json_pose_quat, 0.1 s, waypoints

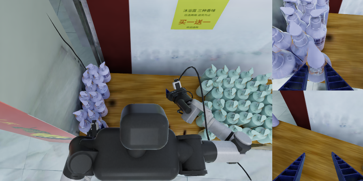R 415 -232 260, 75 27 -61, 34 -94 0, 62. L 190 235 191, 78 7 -62, 9 -100 0, 33. Camera -40 3 1474, 34 -1 -94, -1 -100 0
{"right": {"position": [0.415, -0.232, 0.260], "rotation": [0.077, -0.883, -0.155, -0.435], "gripper": 0.062}, "left": {"position": [0.190, 0.235, 0.191], "rotation": [0.020, -0.900, -0.039, -0.433], "gripper": 0.033}}

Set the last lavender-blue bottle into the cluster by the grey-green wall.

{"right": {"rotation": [0.077, -0.883, -0.163, -0.433]}, "left": {"position": [0.193, 0.234, 0.195], "rotation": [0.018, -0.898, -0.031, -0.439], "gripper": 0.000}}
